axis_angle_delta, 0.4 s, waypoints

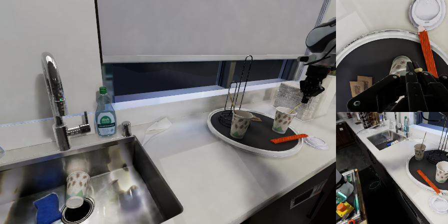R 603 -353 193, 2 -1 -100, -90 43 -2, 4. Camera 134 551 446, 84 -36 -41, -37 -93 6

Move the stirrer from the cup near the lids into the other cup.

position: -0.2 0.1 0.8; rotation: 0.50 0.86 -0.02 1.0; gripper: 0.0
